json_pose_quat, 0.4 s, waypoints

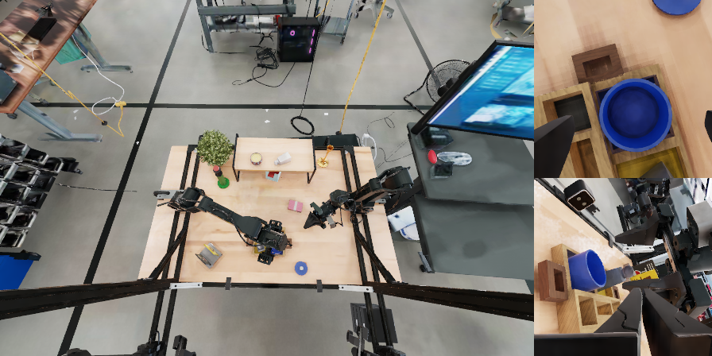R -121 -159 129, -61 78 -13, 23 33 92, 0. L -200 -26 92, -12 -40 -91, -96 30 0, 78. Camera -302 11 1037, 42 1 -91, 1 -100 0
{"right": {"position": [-0.121, -0.159, 0.129], "rotation": [0.334, 0.101, -0.743, -0.571], "gripper": 0.000}, "left": {"position": [-0.200, -0.026, 0.092], "rotation": [0.171, 0.580, -0.786, 0.126], "gripper": 0.078}}

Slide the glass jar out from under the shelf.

{"left": {"position": [-0.198, -0.027, 0.100], "rotation": [0.170, 0.583, -0.784, 0.128], "gripper": 0.080}}
